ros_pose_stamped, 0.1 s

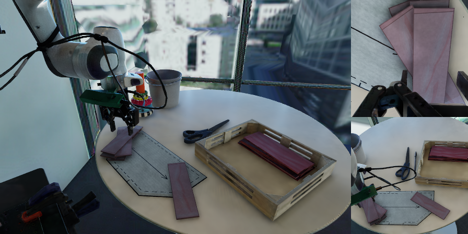R 460 208 49, -2 -2 -100, -51 86 -1, 69. Camera 202 -431 463, 54 69 -47, 78 -62 -1
pose: {position: {x: 0.4595, y: 0.2077, z: 0.0490}, orientation: {x: 0.265, y: -0.964, z: 0.006, w: 0.012}}
gripper: {position: 0.0693}

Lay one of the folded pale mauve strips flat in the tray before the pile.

pose: {position: {x: 0.4641, y: 0.2105, z: 0.0379}, orientation: {x: 0.264, y: -0.964, z: 0.002, w: 0.001}}
gripper: {position: 0.0691}
